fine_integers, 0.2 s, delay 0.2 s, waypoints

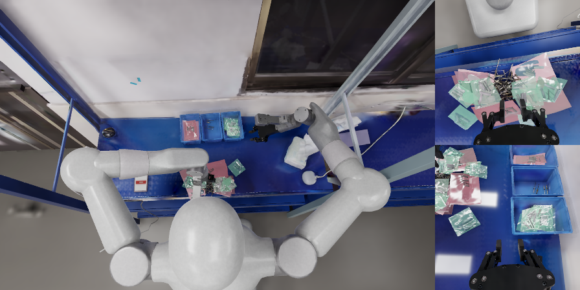R 489 -186 112, 2 71 -71, 99 7 10, 28. L 297 34 71, -2 -8 -100, 12 99 -8, 26. Camera 37 -11 1163, 36 -1 -93, -3 -100 0
48869,-18554,11169,-16778,-18793,-7994,2813,29724,3436,7127,-1839,-31135,1264,2602

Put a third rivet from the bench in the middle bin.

48853,-18533,11175,-16823,-18881,-7912,2767,26095,3978,5316,-5357,-30809,431,2614
